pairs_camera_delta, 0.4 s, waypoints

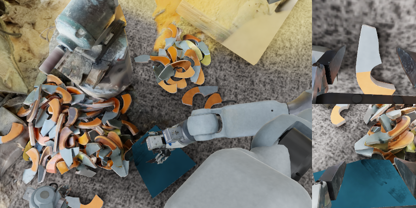R -39 177 1249, -62 38 68, -28 -92 27, 70. L -356 377 1343, -4 25 97, 32 -91 26, 70. Camera 1448, 0 -28 -96

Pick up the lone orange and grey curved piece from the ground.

R: position x=+0 y=+0 z=+0 grip=-1 | L: position x=-1 y=+14 z=+34 rotation rx=-0.5 ry=+0.0 rz=+1.4 grip=-1
